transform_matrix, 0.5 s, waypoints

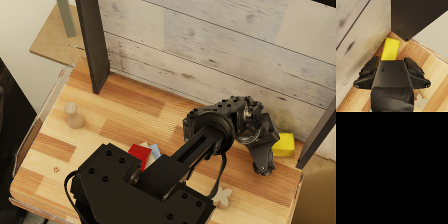R 367 -105 25, 21 -32 -92, -83 -56 1, 56. Camera 61 -79 771, 38 15 -91, 37 -93 0
matrix: 0.521 -0.827 0.209 0.367 -0.761 -0.562 -0.324 -0.105 0.385 0.010 -0.923 0.025; gripper: 0.056

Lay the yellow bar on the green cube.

matrix: 0.520 -0.828 0.208 0.367 -0.763 -0.560 -0.323 -0.105 0.384 0.009 -0.923 0.025; gripper: 0.019
